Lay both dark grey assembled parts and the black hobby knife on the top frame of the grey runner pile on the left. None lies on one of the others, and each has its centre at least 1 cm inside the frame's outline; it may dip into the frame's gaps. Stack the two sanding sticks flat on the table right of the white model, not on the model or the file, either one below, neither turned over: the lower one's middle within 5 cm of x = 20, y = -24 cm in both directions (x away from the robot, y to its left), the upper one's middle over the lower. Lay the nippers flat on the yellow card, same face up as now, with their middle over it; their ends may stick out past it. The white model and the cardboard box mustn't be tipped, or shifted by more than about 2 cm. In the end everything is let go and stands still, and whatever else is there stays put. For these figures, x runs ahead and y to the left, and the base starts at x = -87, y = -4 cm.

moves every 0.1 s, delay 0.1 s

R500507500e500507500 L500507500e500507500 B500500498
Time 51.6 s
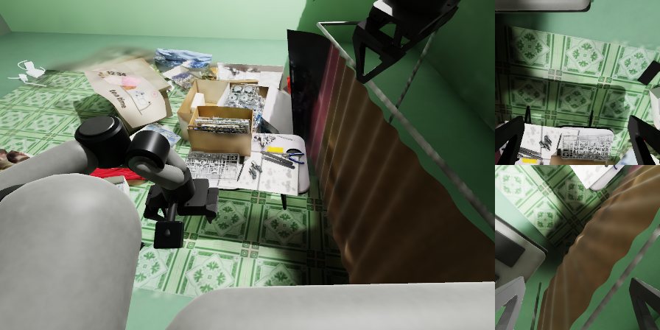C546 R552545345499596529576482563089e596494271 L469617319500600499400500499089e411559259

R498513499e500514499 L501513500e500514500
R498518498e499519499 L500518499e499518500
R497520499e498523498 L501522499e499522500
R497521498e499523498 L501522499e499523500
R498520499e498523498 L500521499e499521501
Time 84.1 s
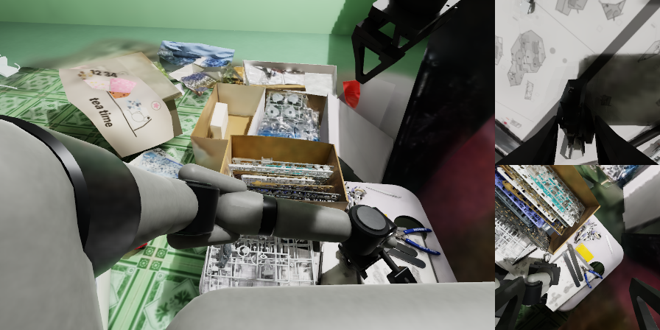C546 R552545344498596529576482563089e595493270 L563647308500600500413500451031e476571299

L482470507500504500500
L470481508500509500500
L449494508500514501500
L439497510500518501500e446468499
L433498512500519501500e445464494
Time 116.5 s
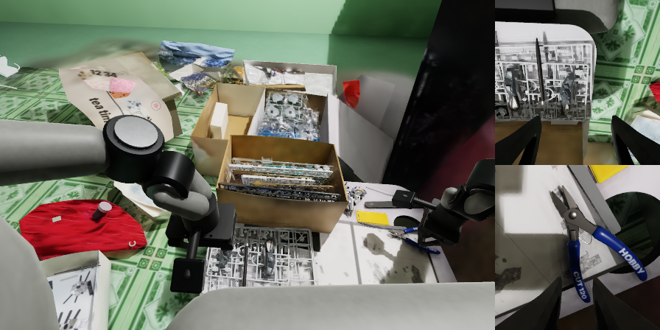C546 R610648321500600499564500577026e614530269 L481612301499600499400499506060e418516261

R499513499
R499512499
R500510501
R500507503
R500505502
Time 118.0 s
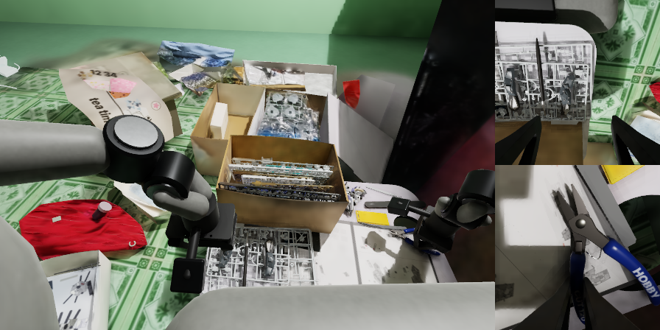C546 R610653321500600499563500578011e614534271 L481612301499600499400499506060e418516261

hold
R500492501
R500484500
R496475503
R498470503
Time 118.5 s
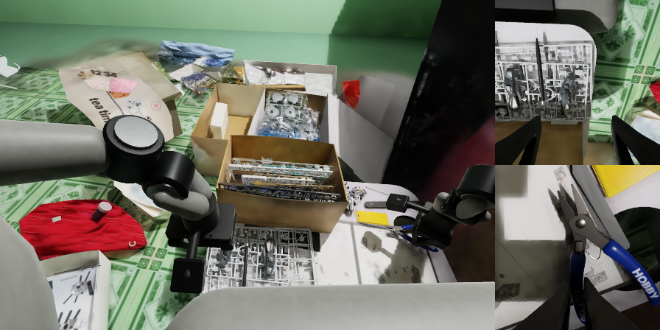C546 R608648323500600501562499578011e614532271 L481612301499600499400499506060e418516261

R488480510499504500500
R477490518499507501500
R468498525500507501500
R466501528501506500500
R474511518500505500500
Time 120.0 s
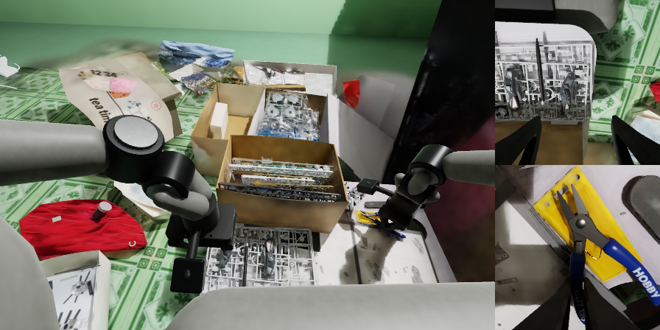C546 R594652334500600498573502568011e608540281 L481612301499600499400499506060e418516261

R501500502
hold
hold
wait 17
R500501500500500500514
R500501501500500500513
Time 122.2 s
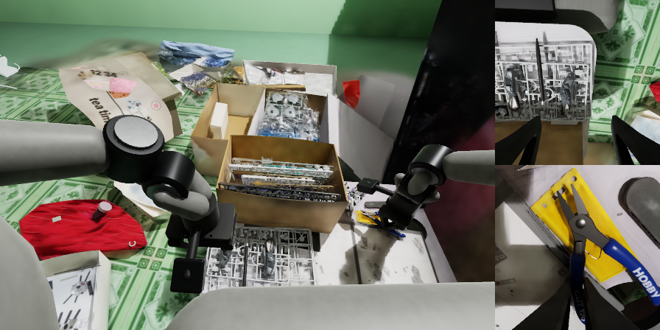C546 R594652334500600499573501569013e608540281 L481612301499600499400499506060e418516261

R500501500500500500509
R500501499
R500491500
R500481500
R498461502
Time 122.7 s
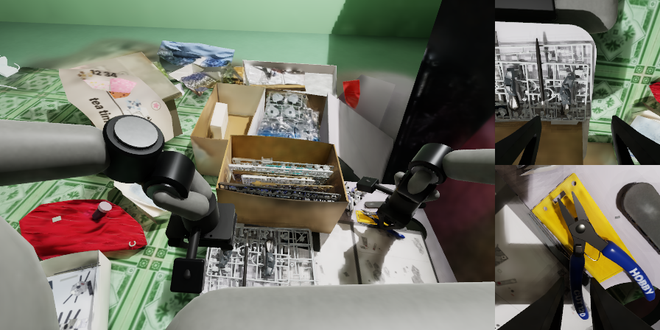C546 R593649336500600501572499570022e609537280 L481612301499600499400499506060e418516261

R502449499
R497444503499491500539
R493446508499481500539
R492456508499480500524
R492463509500483500505
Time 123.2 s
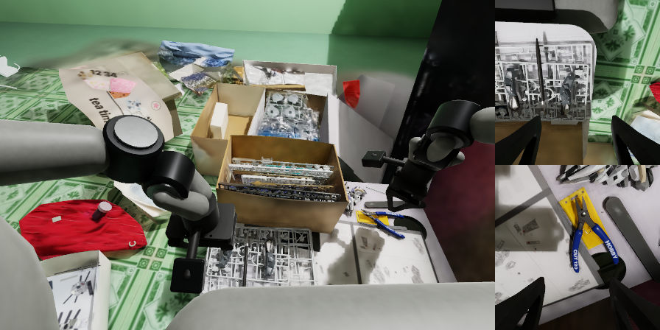C546 R591623339501600500556500583059e609523275 L481612301499600499400499506060e418516261

R494476505500489501500
R496486501499493501500
R499495498499497500500
R499501495
R500501496
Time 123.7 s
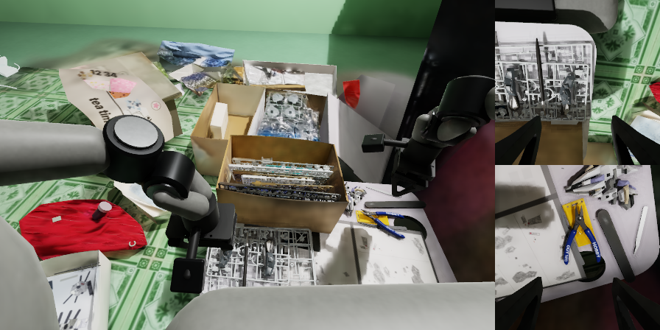C546 R588616341500600501546499589059e608517273 L481612301499600499400499506060e418516261

R501501497
R500501497
R499502497
R499502498
hold
hold
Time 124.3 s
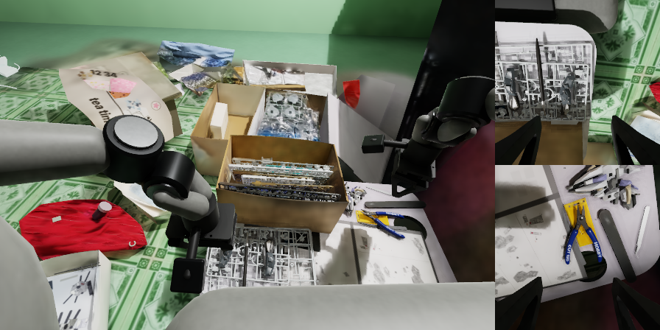C546 R589616340500600500546500589059e608517273 L481612301499600499400499506060e418516261

hold
hold
hold
hold
hold
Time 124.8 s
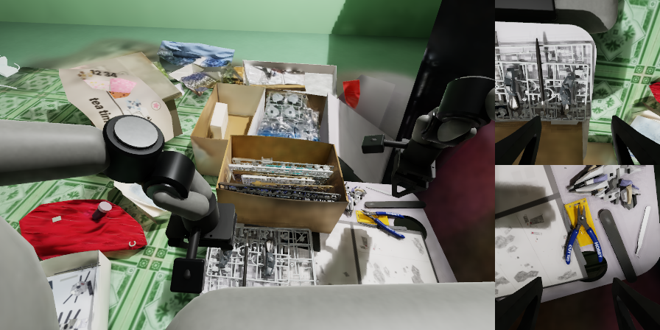C546 R589616340500600500546500589059e608517273 L481612301499600499400499506060e418516261

hold
hold
hold
hold
hold
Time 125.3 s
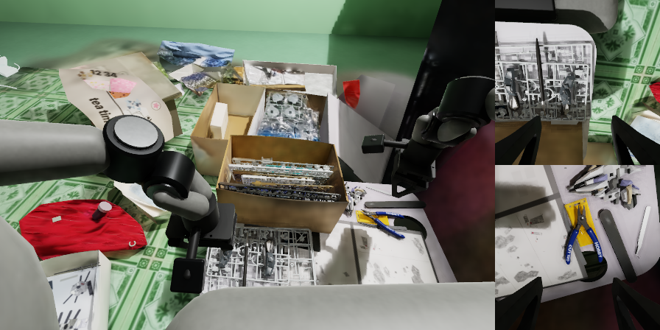C546 R589616340500600500546500589059e608517273 L481612301499600499400499506060e418516261

hold
hold
hold
hold
hold
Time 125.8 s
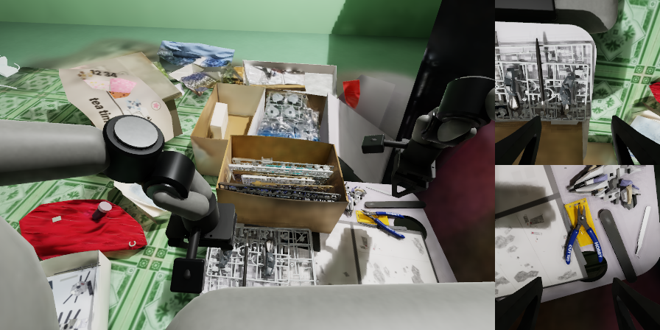C546 R589616340500600500546500589059e608517273 L481612301499600499400499506060e418516261

done
